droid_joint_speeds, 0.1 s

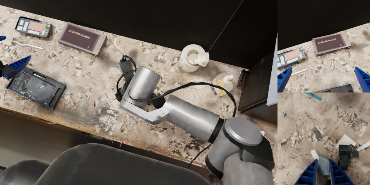R joints -59 -15 71 -79 141 -68 132, 358 67 14, 25 18 -95, 59 -81 0, 18. L joints 13 29 49 -117 -101 -79 -46, 334 419 232, 75 -31 -58, -36 -93 2, 102. Camera 141 -21 905, 24 7 -97, 27 -96 0

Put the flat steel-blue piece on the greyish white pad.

[0.01, -0.03, -0.01, -0.01, -0.05, 0.04, -0.06, 1.00, 0.00, 0.00, 0.00, 0.00, 0.00, 0.00, 0.00, 0.00]
